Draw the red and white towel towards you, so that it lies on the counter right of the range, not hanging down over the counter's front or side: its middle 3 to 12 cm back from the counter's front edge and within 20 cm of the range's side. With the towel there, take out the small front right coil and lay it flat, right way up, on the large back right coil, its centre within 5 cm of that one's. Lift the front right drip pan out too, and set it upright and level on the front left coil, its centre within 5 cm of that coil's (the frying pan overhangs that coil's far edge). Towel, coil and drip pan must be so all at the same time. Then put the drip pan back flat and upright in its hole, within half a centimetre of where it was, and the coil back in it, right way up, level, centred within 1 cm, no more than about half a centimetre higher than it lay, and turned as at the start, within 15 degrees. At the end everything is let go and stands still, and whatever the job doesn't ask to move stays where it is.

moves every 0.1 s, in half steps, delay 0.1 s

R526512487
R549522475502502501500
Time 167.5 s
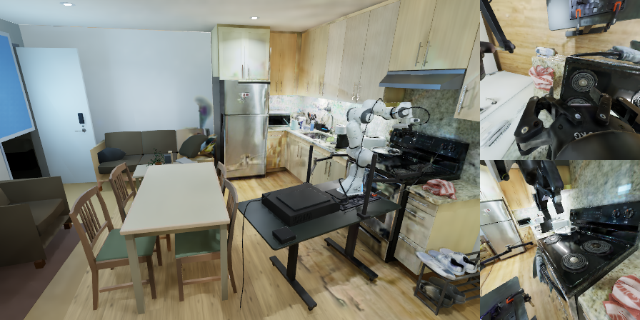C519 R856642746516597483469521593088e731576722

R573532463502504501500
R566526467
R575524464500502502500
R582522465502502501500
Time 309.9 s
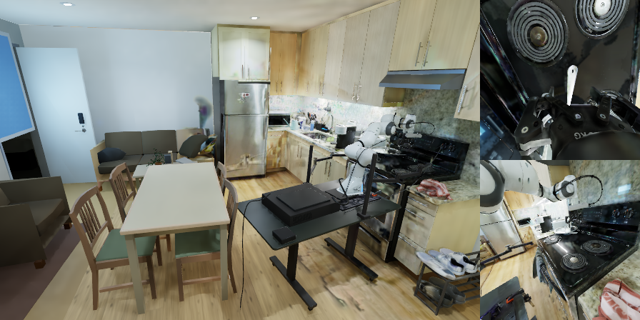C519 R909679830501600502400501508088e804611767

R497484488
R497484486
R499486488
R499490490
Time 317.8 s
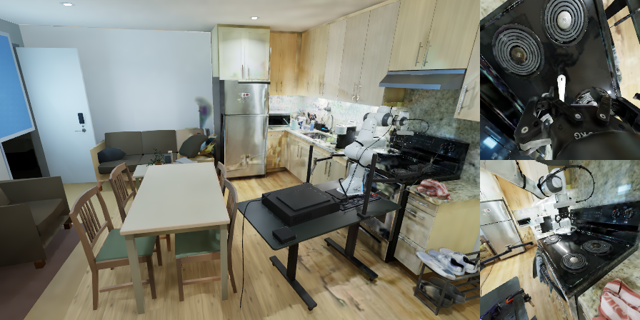C519 R886670821501600501403500526088e784588756

R435474415500494502500
R434472412500494502500
R440474420502494501500
R444474426502494501500
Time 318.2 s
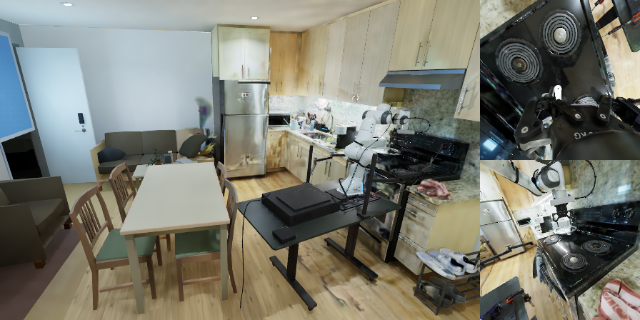C519 R880666811500600500403500526088e778583750

R448480435502492501500
R452484442502492501500
R456486447502494501500
R460490455502494500500
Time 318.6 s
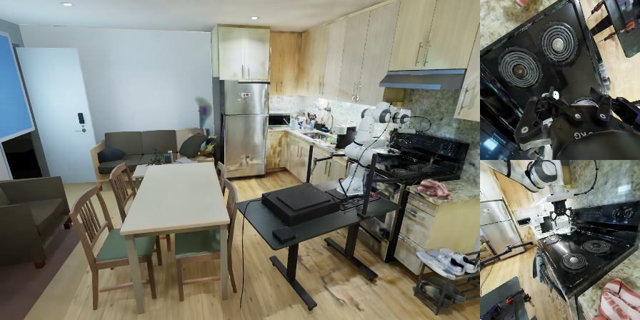C519 R876663805500600501403500526088e773580744

R463492460502494500500
R466492463502494500500
R471494466502494500500
R473494468502494501500
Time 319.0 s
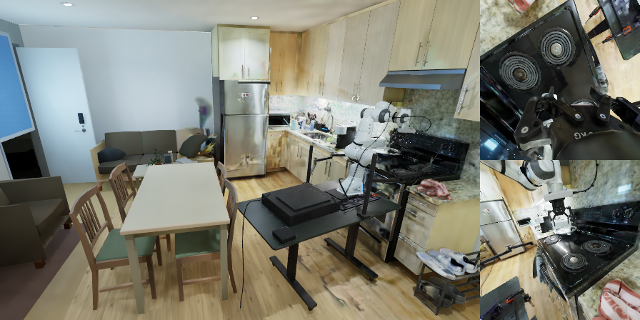C519 R873662801500600500403500526088e769578742

R473494468502492501500
R476496471502492501500
R477498475502494501500
R479498481502494501500
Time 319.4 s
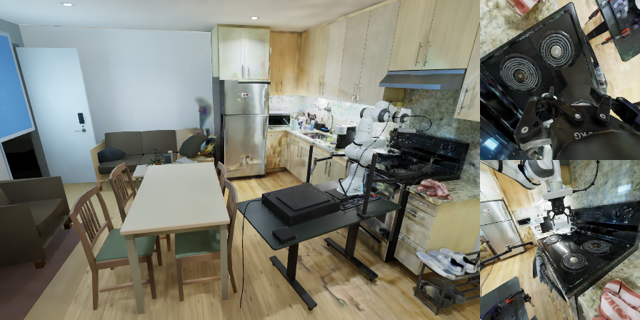C519 R873661799500600501403500525088e768578740

R479500483502494501500
R480500485502494501500
R481500484502494501500
R484500486
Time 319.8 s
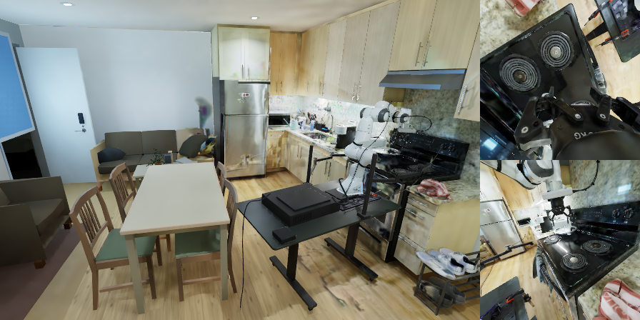C519 R872661798500600501403499524088e767577739

R487498491
R493500498
hold
R501502506
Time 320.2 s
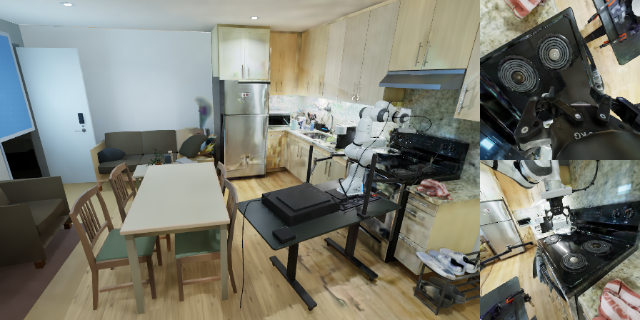C519 R869661796499600501403499523088e765577738

R506502507
R506502507
R506502509
R506502509
R506502507
R506502507
R505502505
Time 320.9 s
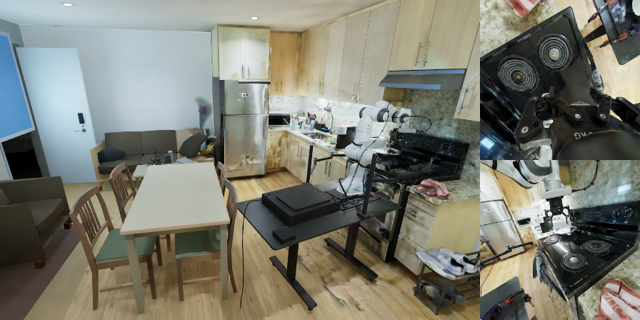C519 R870661796499600501403499523088e765577738

R503502503
R503502503
R502502501
hold
